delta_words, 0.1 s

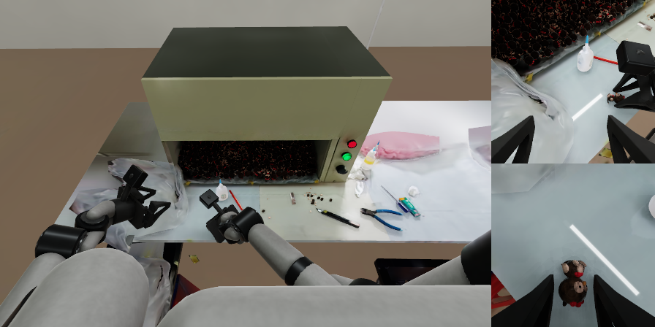R -99 700 401, -45 79 41, 69 1 72, 34. L -239 544 389, 53 53 66, 77 2 -64, 63. Base. Camera 717, 0 72 69, 100 1 0

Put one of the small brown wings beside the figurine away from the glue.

R right 1 up 5 away 3 tipaway 0 open 1 L right 0 tipaway 0 open 1 B500500500
